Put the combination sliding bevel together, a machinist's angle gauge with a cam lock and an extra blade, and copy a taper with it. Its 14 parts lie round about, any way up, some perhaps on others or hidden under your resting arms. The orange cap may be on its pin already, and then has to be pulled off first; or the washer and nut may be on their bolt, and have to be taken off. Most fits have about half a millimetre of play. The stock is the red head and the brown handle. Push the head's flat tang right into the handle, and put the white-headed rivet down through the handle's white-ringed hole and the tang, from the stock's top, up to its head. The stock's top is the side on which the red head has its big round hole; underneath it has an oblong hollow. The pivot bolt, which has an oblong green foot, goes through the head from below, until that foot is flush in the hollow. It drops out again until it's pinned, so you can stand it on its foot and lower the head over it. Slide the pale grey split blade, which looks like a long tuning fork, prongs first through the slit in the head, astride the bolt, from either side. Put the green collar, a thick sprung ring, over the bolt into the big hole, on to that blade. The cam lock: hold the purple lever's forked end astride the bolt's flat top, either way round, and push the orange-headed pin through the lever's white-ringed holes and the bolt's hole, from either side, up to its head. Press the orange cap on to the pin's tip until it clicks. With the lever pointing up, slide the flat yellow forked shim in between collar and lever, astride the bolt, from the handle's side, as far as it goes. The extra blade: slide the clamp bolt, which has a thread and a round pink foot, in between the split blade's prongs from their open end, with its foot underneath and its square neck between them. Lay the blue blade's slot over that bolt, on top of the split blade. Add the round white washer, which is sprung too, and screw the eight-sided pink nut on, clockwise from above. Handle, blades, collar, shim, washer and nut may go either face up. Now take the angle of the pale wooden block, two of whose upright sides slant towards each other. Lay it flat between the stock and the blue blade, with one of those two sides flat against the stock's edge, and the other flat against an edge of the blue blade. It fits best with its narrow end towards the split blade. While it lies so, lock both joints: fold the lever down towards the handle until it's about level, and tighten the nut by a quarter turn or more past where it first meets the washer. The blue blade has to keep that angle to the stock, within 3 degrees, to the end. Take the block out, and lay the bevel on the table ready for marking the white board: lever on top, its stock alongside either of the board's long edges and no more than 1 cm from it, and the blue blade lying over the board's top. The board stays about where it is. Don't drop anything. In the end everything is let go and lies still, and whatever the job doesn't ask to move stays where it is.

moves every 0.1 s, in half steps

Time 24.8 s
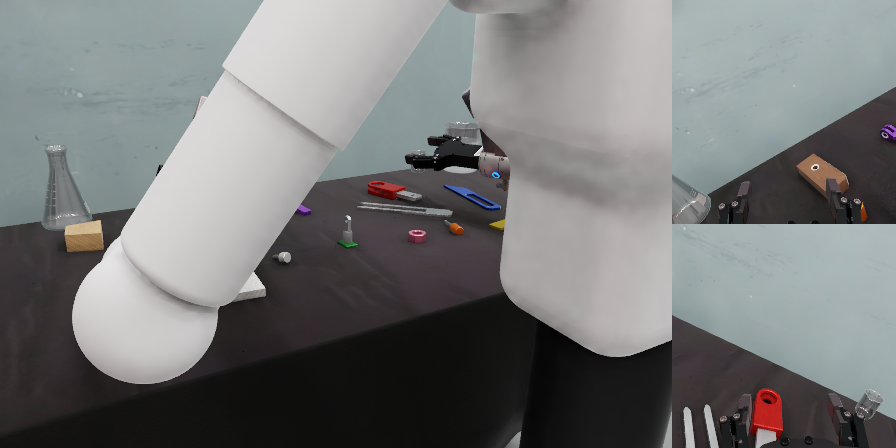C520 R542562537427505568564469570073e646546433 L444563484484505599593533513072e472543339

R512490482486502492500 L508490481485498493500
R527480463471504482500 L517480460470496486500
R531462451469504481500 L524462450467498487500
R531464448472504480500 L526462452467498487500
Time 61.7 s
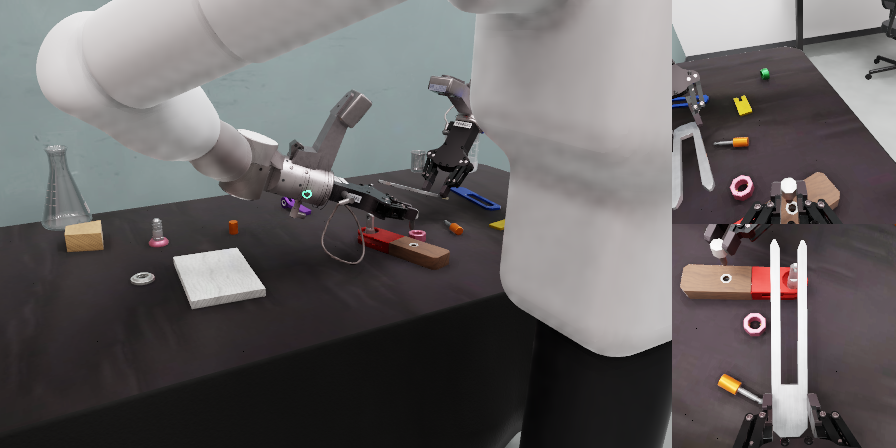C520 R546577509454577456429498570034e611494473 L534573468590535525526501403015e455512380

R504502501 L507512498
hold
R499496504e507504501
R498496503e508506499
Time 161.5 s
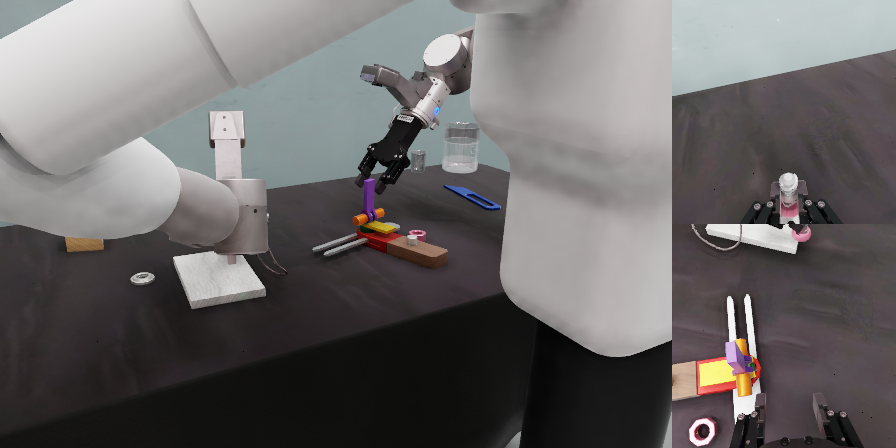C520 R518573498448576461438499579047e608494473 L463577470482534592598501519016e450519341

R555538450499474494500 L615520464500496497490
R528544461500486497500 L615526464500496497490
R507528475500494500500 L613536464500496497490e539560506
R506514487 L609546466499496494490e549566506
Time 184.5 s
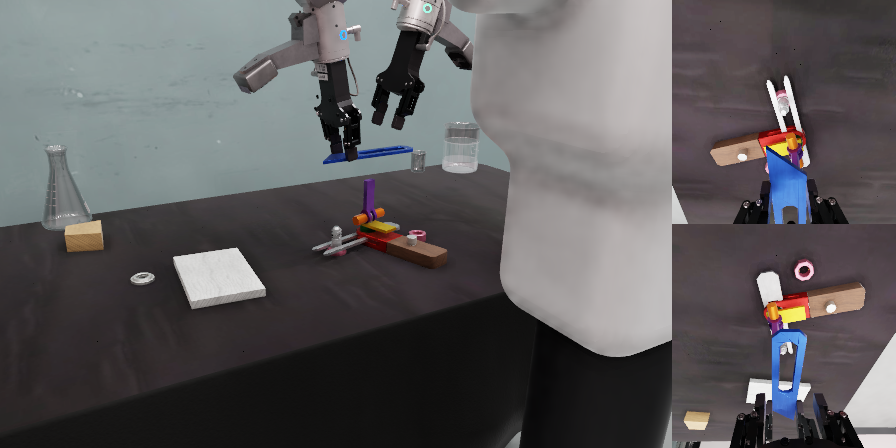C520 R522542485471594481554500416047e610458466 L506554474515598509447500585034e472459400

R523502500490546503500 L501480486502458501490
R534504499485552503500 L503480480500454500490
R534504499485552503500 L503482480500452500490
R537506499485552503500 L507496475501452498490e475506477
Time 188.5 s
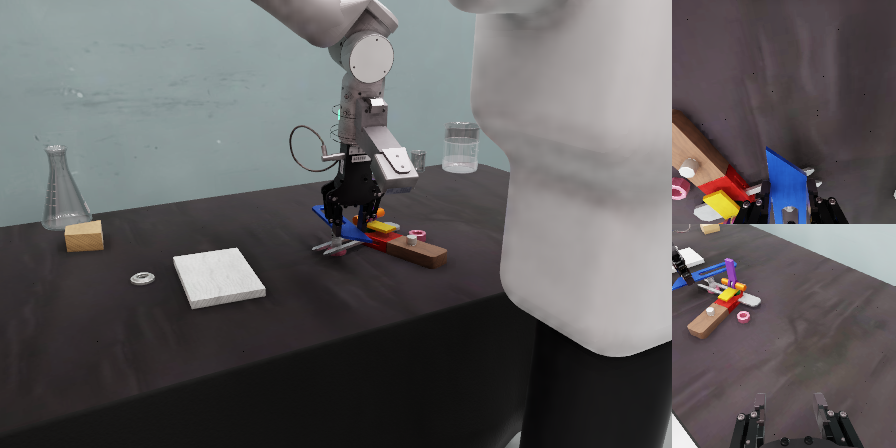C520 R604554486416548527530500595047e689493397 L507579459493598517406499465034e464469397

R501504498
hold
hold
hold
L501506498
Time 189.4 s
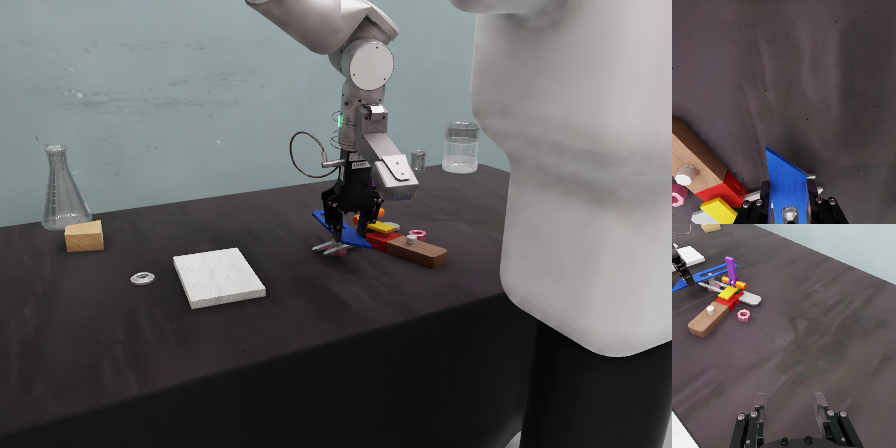C520 R604554486416548526530500595047e689492398 L507581458493598517406499465034e464470398

L501512498
L502514501
L501510498
L501510498
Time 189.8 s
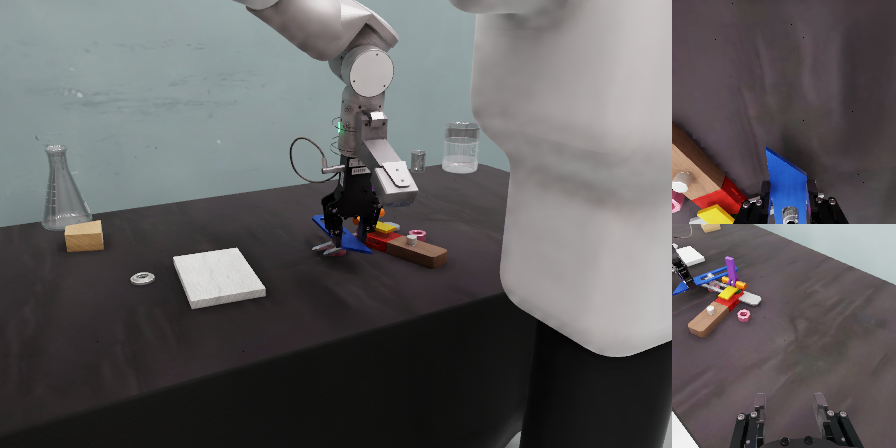C520 R604554486416548526530500595047e689492398 L507583458493598517406499465034e464472398

L500514500e497518500
L501512498e496518499
L503512500
L502512501
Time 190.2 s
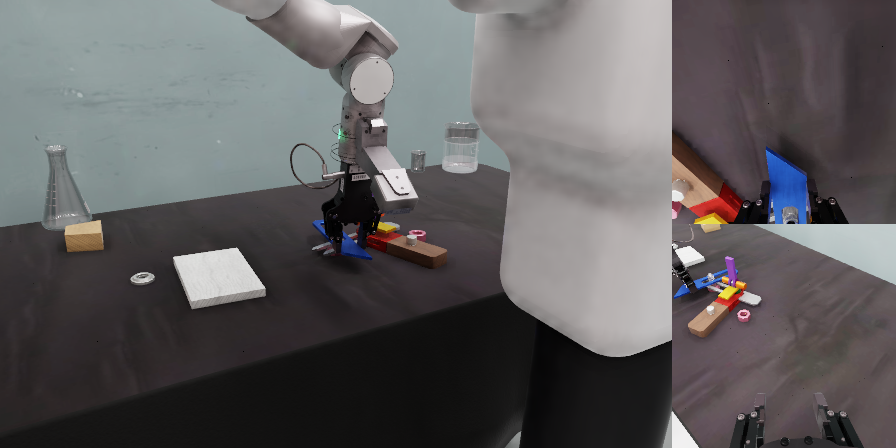C520 R604554486416548526530500595047e689492398 L507586458492598517406499465034e463474398

L500510500
L501512498
L503514500
L503510500
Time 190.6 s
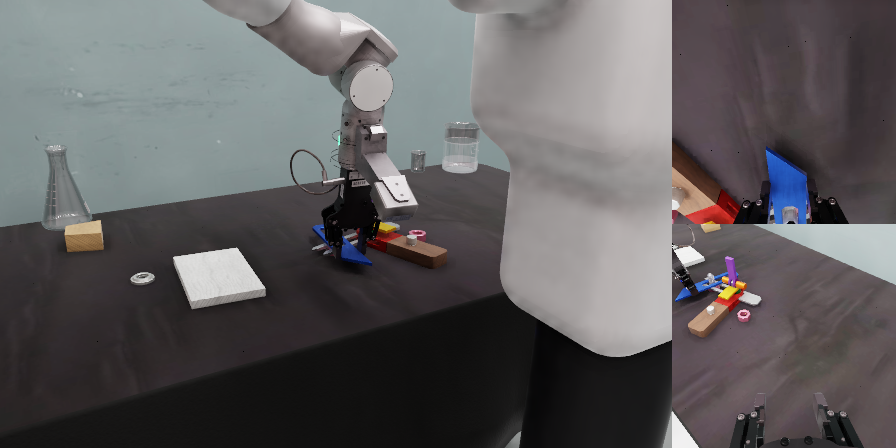C520 R604554486416548526530500595047e689492398 L507588458493598517406499465034e464476399

L500504500
L500502500
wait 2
L502502501498500499514
L502500501498500499514
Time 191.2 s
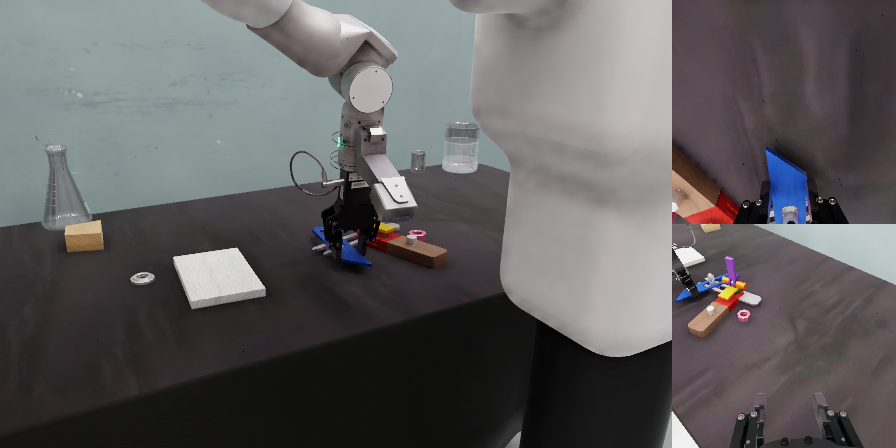C520 R604554486416548526530500595047e689492398 L507588459493598517406499465039e464476399

L500500500500500500511
hold
hold
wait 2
L501480498
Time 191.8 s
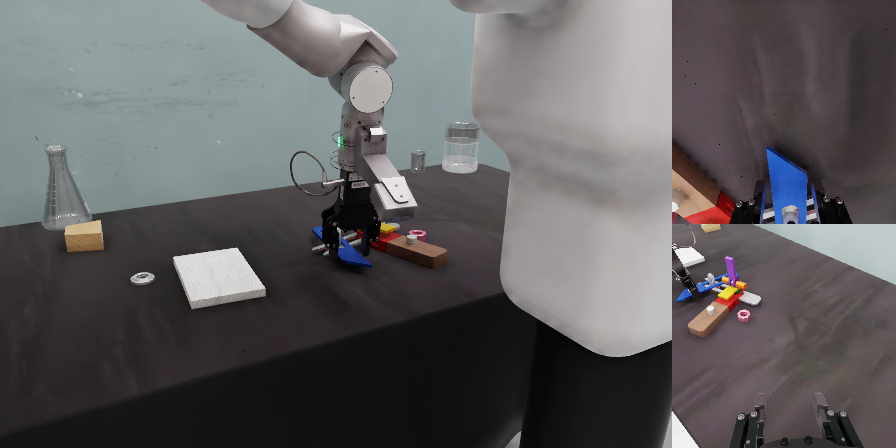C520 R604554486416548526530500595047e689492398 L508588458493598517406499465045e464475399

L502460497
L501448498
L500446500
L499468502
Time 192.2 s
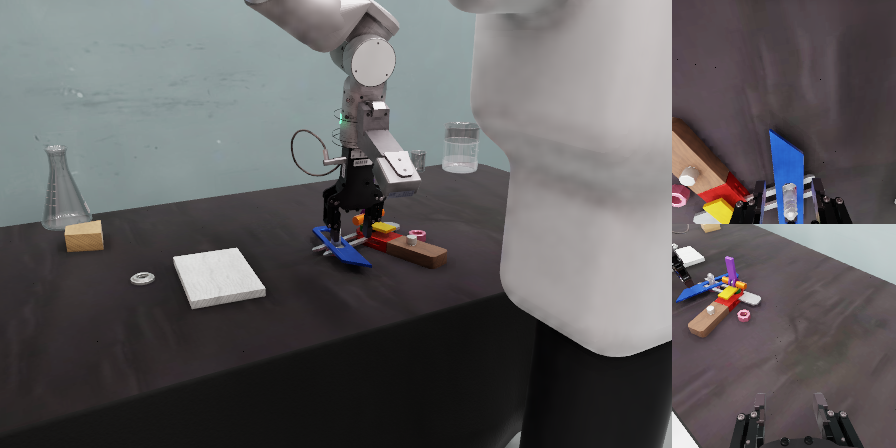C520 R604554486416548526530500595047e689492398 L508579457493598516406499465045e463471396

L499488504
L500498500
hold
R460514499498494483494 L452500493496516499500
R417530498496488469494 L404500485491530498500
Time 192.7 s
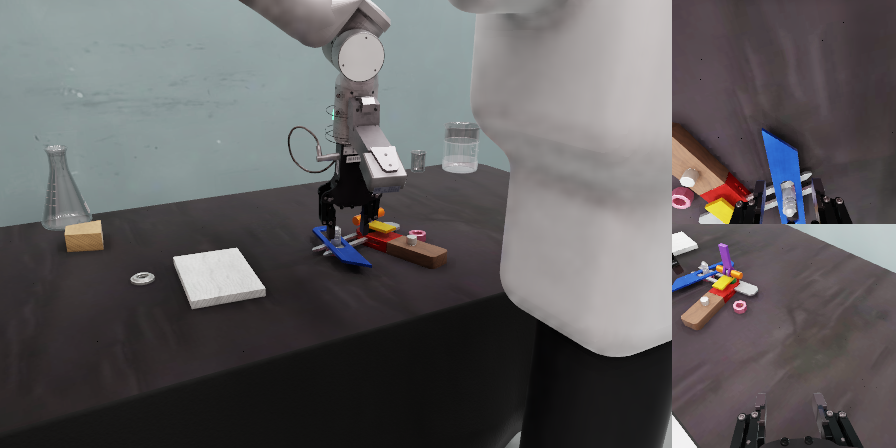C520 R601558487421556525530499596044e689492403 L503579456496599515403499475045e460470393

R385526490496480469500 L373500483492526501500
R388528490497480472500e480484625 L376498483493522502500
R388528493498482473500e467486632 L380498481494520501500e460522445
R388534487496482473500 L381498482493520499500e463528447
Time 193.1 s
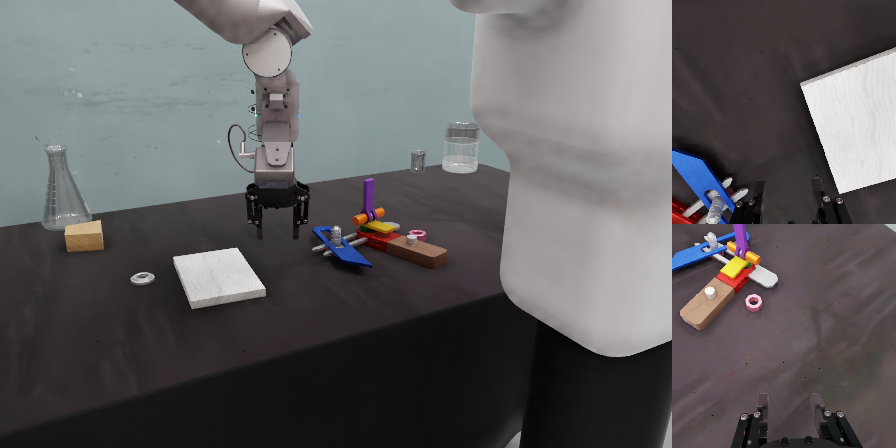C520 R582563487431570518521496598042e686490423 L481578453496599511400497492045e453471384

R389532486496482473500 L385502480492518497500
R388528493497484475500 L386502483494518498500
R389526498497484475500 L384502482493518499500
R390528497497484472500 L385502480493520499500e498492493
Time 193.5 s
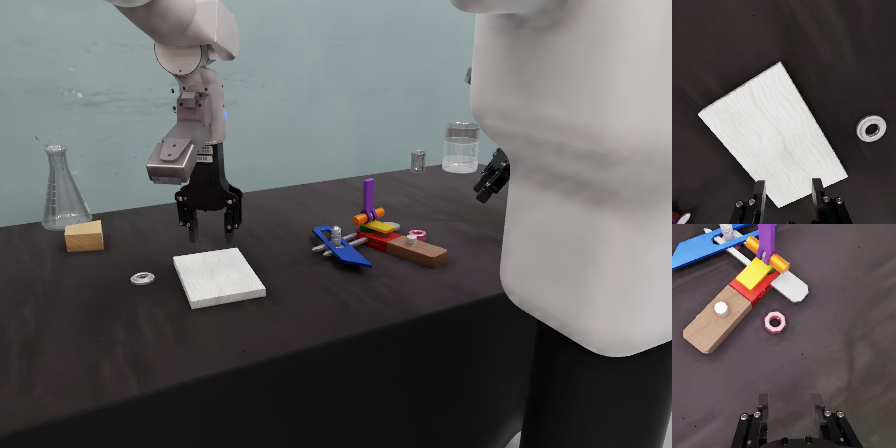C520 R558572486447585507509498600042e666489453 L455579449499600506401499512045e448475376

R390528497498482470500 L385502480493522499500e505480507
R388528496496480469500 L376500476492526501500
R412536499497486475500 L403516484493522502500
R432544499499488482500e396518537 L430534488495516503500
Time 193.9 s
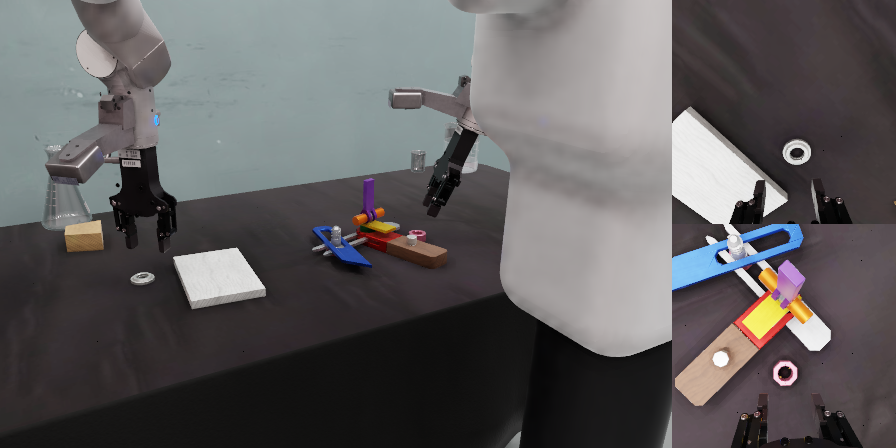C520 R540579486465593501498499600042e640489469 L434581445500600501404499529045e450473379

R471534498497494490500e449518516 L471526495497508500500e501530508
R491514495 L489512494e495522496
L503502502
hold
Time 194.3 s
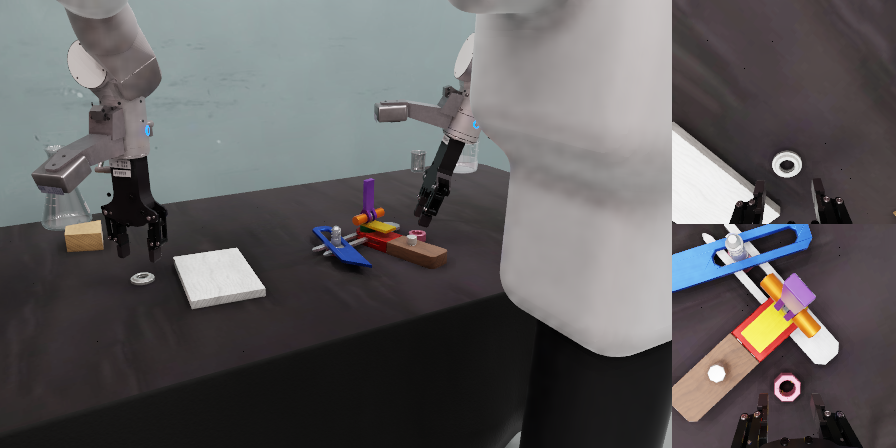C520 R537582485467594499496500600042e634491471 L432583445500600500405500531045e450477380

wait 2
R497510500 L501514498498500499494
R496520499 L501524498498500499494
R496524499 L502526497
R498518499 L503516500e493526492
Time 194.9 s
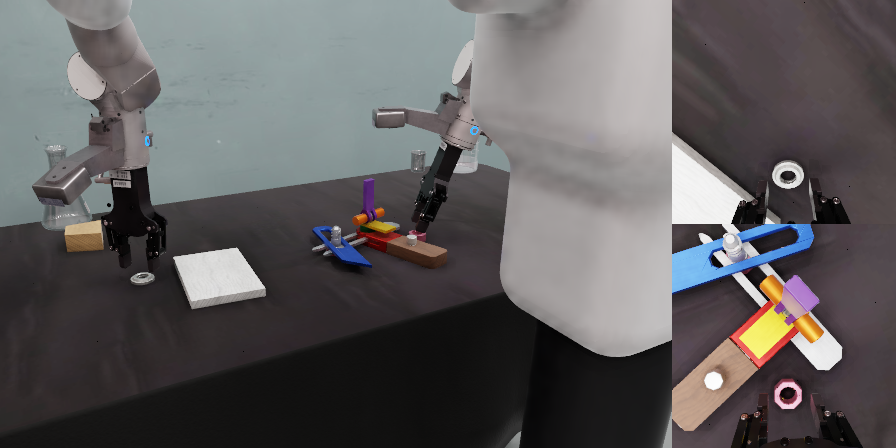C520 R536585485467594499497500600042e633493471 L432587444500600499405500531041e450479381

R500516500 L502512501e495526491
R500516500 L506516502
R498518499 L501516498
R498518499 L500516500
